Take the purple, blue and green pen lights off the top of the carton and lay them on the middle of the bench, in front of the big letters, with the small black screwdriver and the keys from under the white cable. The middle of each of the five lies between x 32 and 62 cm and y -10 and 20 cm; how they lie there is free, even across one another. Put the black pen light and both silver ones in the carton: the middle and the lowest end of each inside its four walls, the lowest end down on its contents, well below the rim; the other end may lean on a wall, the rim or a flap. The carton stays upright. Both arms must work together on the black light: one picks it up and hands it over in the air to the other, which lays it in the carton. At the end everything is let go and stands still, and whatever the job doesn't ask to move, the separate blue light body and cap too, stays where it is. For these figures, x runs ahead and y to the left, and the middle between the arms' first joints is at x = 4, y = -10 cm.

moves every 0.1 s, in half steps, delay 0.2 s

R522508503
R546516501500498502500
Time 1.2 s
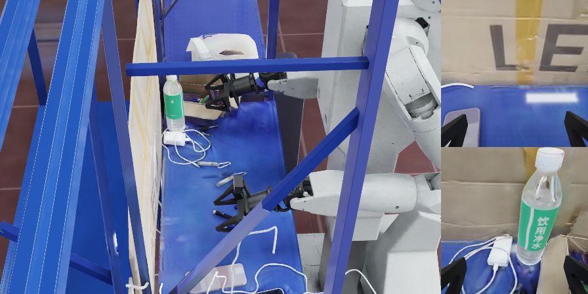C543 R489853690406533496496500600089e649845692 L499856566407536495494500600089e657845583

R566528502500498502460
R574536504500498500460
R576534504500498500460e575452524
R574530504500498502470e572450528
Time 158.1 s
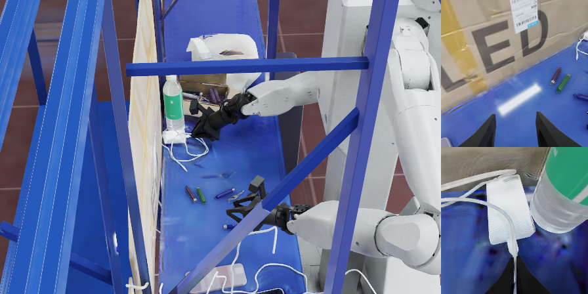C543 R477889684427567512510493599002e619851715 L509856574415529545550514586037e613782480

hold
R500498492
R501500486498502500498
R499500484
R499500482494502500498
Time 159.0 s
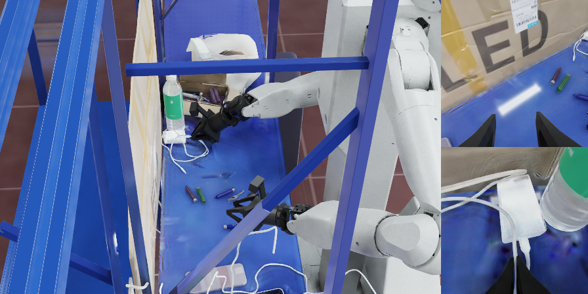C543 R477888681426567512511495599002e619852712 L509856574415529545550514586037e613782480

R502504498
hold
hold
R502492504
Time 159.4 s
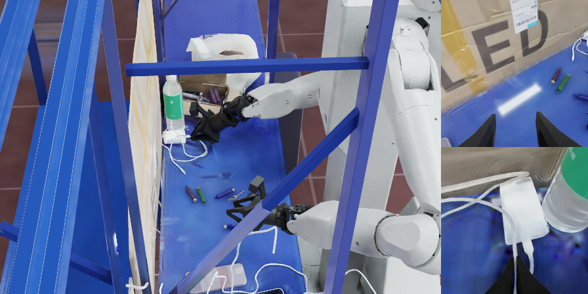C543 R477888680426566511512496599002e619852712 L509856574415529545550514586037e613782480

R501480510
R503484524
R502492540
R502510538
R502522528
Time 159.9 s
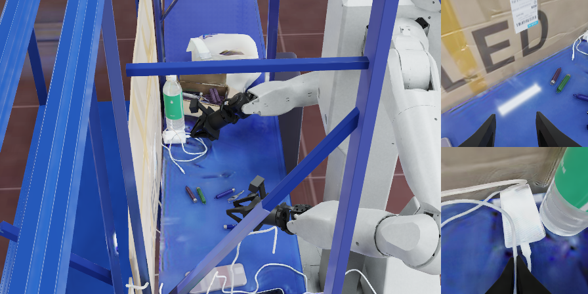C543 R477885682425566511512497599002e619852712 L509856574415529545550514586037e613782480

R503524510
R504524500e497496514
R503514490e495498510
R501506488
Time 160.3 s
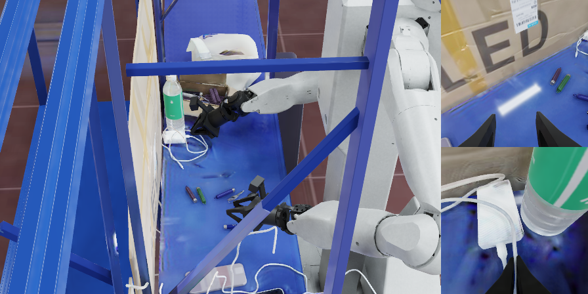C543 R477888686426566511512497599002e620851715 L509856574415529545550514586037e613782480

R500500494
R498500492
R501500490
R501500490
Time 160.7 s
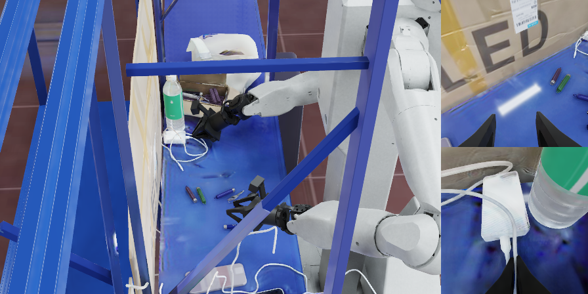C543 R478890685426566511512496599002e620851716 L509856574415529545550514586037e613782480

R501500488
R499500486
R499500488
R498500494
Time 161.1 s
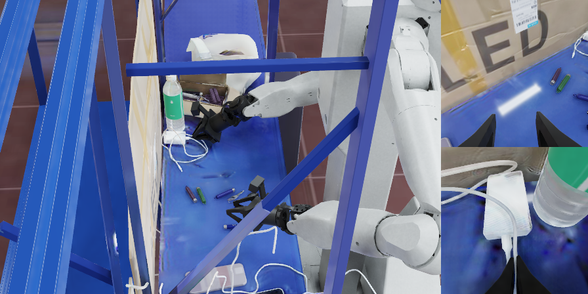C543 R478890683426566512512496599002e620851715 L509856574415529545550514586037e613782480

hold
hold
hold
hold
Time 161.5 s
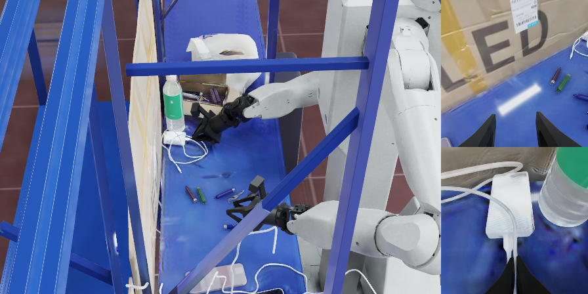C543 R478890682426566511512496599002e619851715 L509856574415529545550514586037e613782480

hold
R500494504502494500498
R500488508504486498498
R499484514506480498498
R497478524508478500498
R496484528510482501498
R498490530512486501498e482474571
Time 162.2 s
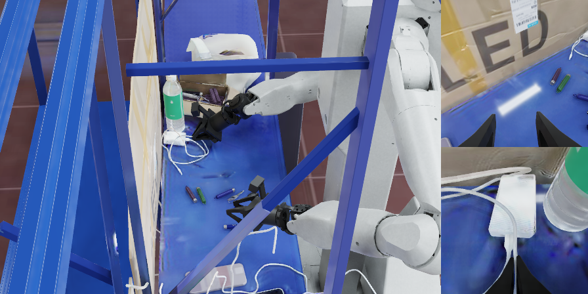C543 R478889681426567506504495600002e619850720 L509856574415529545550514586037e613782480

R499496518506492500498e485482551
R499496514506492500498
R499496518506494500498
R499496516506492500498
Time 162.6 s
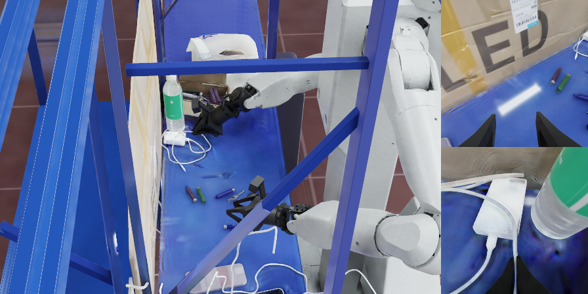C543 R478888687426567503493488599002e616845733 L509856574415529545550514586037e613782480

R499496514506494500498
R499496514506494500498
R499496512504494500498e486480539
R501496510504494498498e484480541
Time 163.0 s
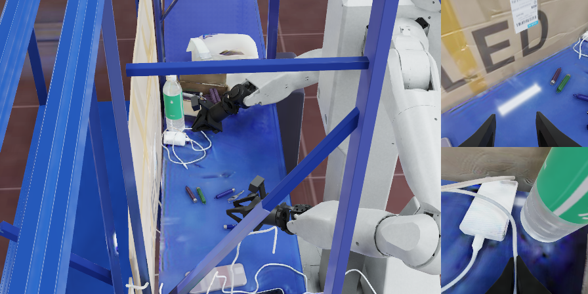C543 R478887690425567502489485598002e615843737 L509856574415529545550514586037e613782480

R495494514
R496494508
R500496500
hold
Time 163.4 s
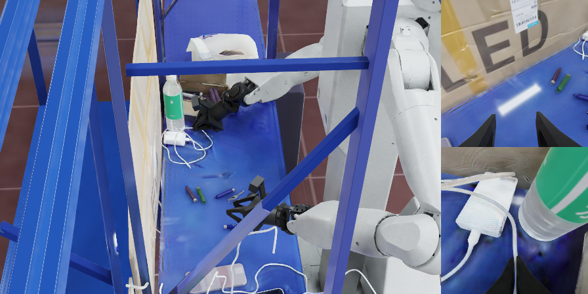C543 R478887691426567501485483597002e612840743 L509856574415529545550514586037e613782480

hold
hold
hold
hold
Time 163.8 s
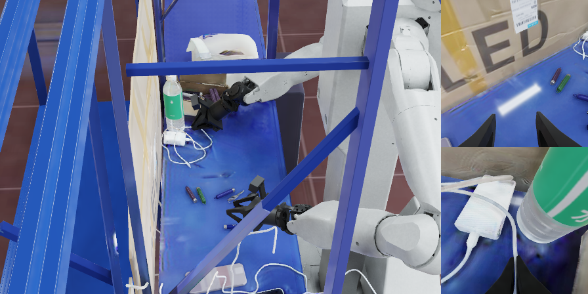C543 R478887691426567501486482597002e612840743 L509856574415529545550514586037e613782480

hold
hold
R500504498
R502508494
R502506496500500500516
R502504498500500500516
R500502500500500500512
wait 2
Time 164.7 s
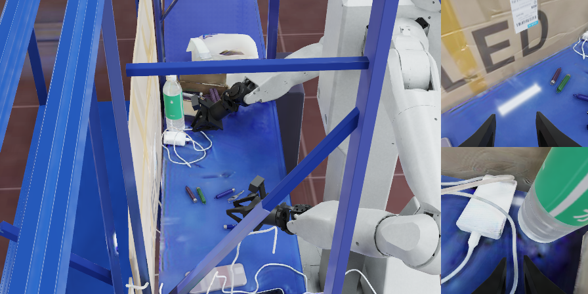C543 R478887691426567501486482597016e612841743 L509856574415529545550514586037e613782480

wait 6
R506478494
R515458491
R525444479498498504500e511488519
R533446478496498504500e517484525
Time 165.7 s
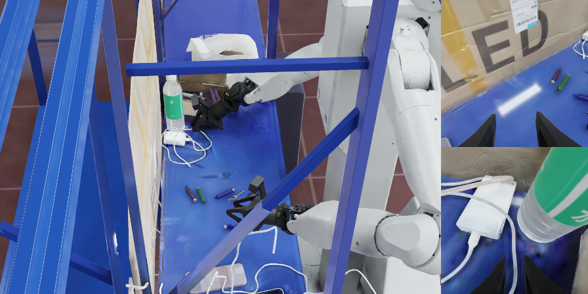C543 R478885690426567502486482597017e613840743 L509856574415529545550514586037e613782480

R544454470492494506500
R550462467490494507500
R556470463490494507519
R556470461490494505519
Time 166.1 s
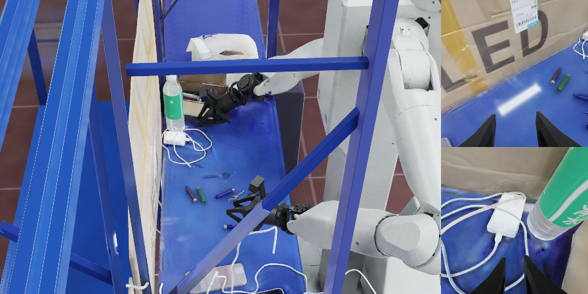C543 R484874684423564497485486598017e617838745 L509856574415529545550514586037e613782480

R554468459490494507511
R550470463490494507500e531482518
R535484478494496504500e519484515
R527486486496496502500
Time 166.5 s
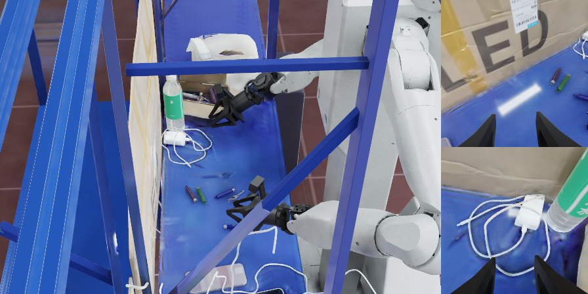C543 R494867676420558489482493598036e625836747 L509856574415529545550514586037e613782480

R525482483496496504500
R527480482496496504500
R525486485496498504500
R517494491
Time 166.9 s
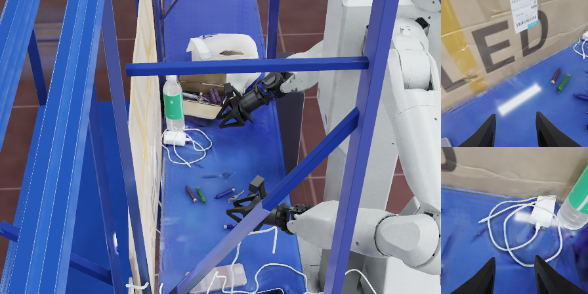C543 R500864672418556485479497598036e628834749 L509856574415529545550514586037e613782480

R512494493
R510492493498498502500
R513492491
R515494491
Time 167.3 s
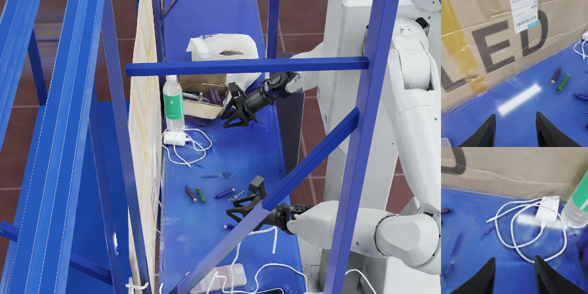C543 R503862670418554483479498598036e630833749 L509856574415529545550514586037e613782480

R515494491498498500500
R512492493
R508496496
R504498498
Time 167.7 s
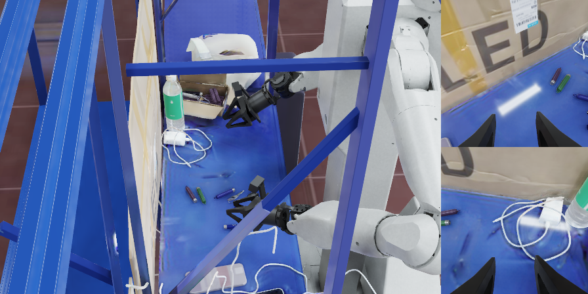C543 R505861668417553481478500598036e632832749 L509856574415529545550514586037e613782480

hold
hold
L493506522498504496500
L488512541496506492500
L480514563499506490500
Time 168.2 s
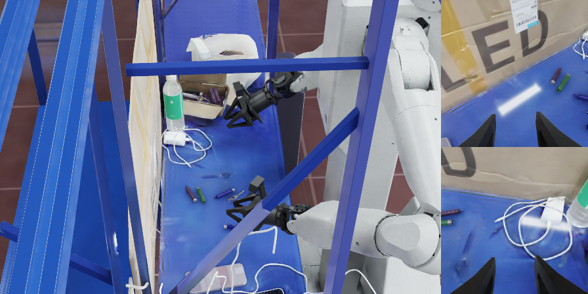C543 R506860668417553481478500597036e632832749 L509856574415529545550514586037e613782480

L476510573501506490500
L476510577499506490483
L474510575499506490483
L476512575499508490492
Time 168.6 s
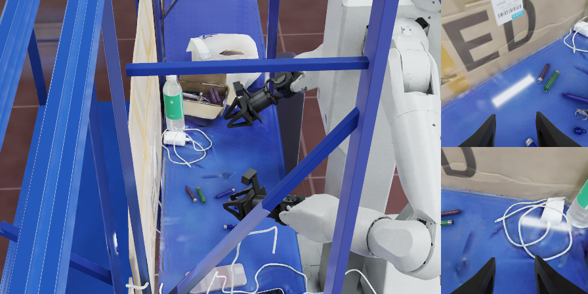C543 R506860668417553481478500597036e632832750 L506861585420538547555512583032e610791484

L476512573499508490500
L474512571497506490500
L476514573499506490500e475570547
L476514577499508490500e473572551
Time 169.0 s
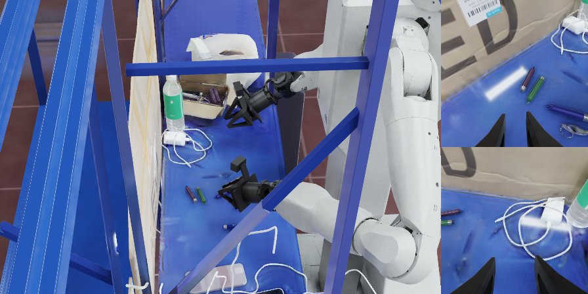C543 R506860668417553481478500597036e632832750 L502864598426545550559510580019e605803490

L478518575499506490500
L482522575499506490500
L474518571498506492500
L470518570498508492500
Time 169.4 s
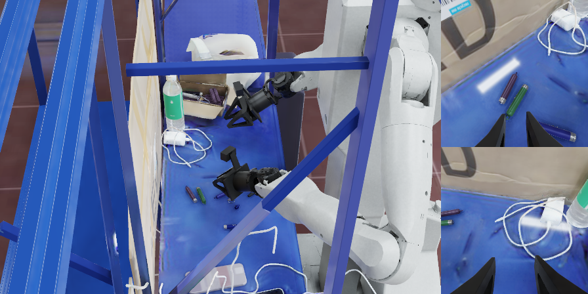C543 R506860668417553481478500597036e632832750 L498868612432552551564507577019e599815499

L468520568496506492500
L468520568496506492500
L468522568498506492500
L468526566499506490500e462544564
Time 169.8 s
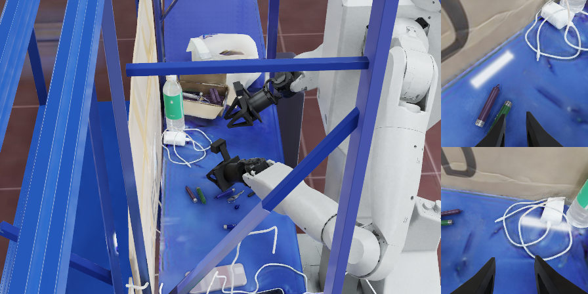C543 R506860668417553481478500597036e632832750 L493873624438558553567505574019e591824509

L468526560498506492500e466540562
L479514545
L484512535500502496500
L482516529498502496500
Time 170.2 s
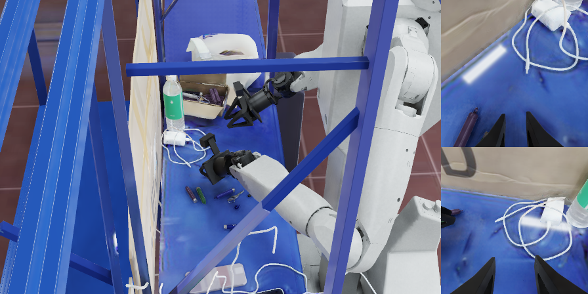C543 R506860668417553481478500597036e632832750 L487879635444562554570502571019e584831520

L482516531498502496500
L486508531
L491504521
L493504518500502498500
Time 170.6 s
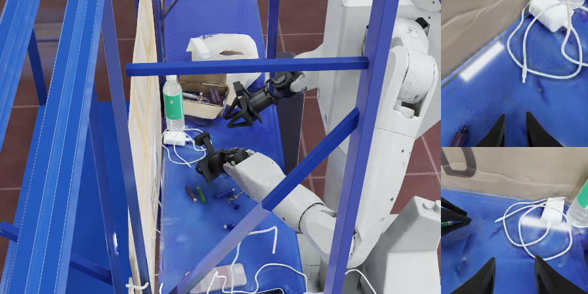C543 R506860668417553481478500597036e632832750 L484882640446565554571501570019e580834525

L493506516
L493506518498502498500
L493504518
L493504518500502498500
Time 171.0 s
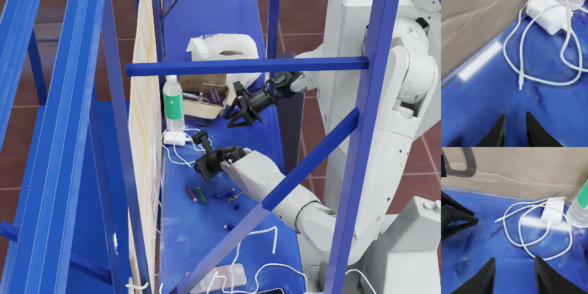C543 R506860668417553481478500597036e632832750 L483883642447565554571500570019e578835528

L491506516
L495504512
L499500510
L500498506
